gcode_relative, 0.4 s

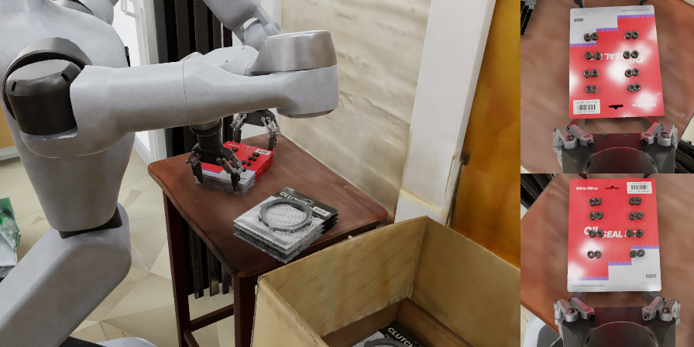R 281 96 12, 15 17 -97, 77 -64 1, 89. L 401 234 10, -15 -18 -97, -77 64 0, 89. Camera 98 -925 651, 23 83 -50, 96 -26 1

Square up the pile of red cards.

T1 G91 G1 X-7.8 Y-9.9 Z17.6 A0.0 B0.0 C0.0 S89.7
T2 G91 G1 X8.3 Y9.1 Z17.4 A1.2 B-0.7 C-0.1 S89.6
